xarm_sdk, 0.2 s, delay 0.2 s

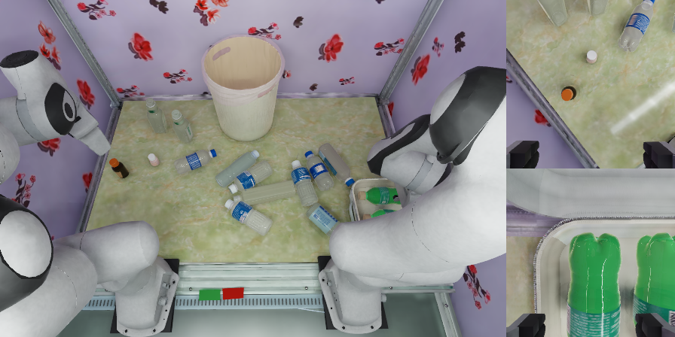R 262 -476 95, -5 4 -100, -100 0 5, 67. L 329 434 285, -2 2 -100, -62 -78 0, 76. Camera -127 -27 938, 48 1 -87, -1 -100 -2
right.set_servo_cartesian([262.1, -476.1, 95.3, 177.4, 2.5, -89.9])
right.set_gripper_position(727)
left.set_servo_cartesian([328.7, 433.9, 284.8, -179.9, 1.5, -38.6])
left.set_gripper_position(827)

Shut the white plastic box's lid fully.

right.set_servo_cartesian([264.7, -471.2, 137.9, 174.3, 3.8, -90.0])
right.set_gripper_position(742)
left.set_gripper_position(824)
